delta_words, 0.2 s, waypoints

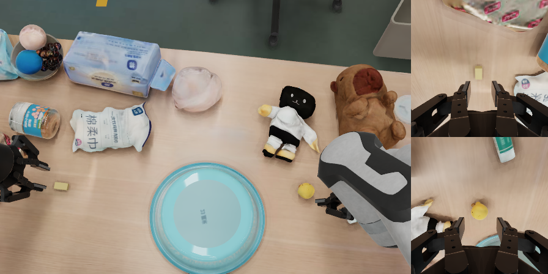R 244 933 155, -34 94 5, -16 0 -99, 47. L -345 939 180, 37 93 -4, 11 0 99, 32. Camera 1020, 0 96 27, 100 0 0

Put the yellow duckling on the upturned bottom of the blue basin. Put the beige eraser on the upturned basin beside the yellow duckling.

R left 9 down 34 away 4 tipaway 0 open 1 L right 11 down 28 near 5 tipaway 0 open 1
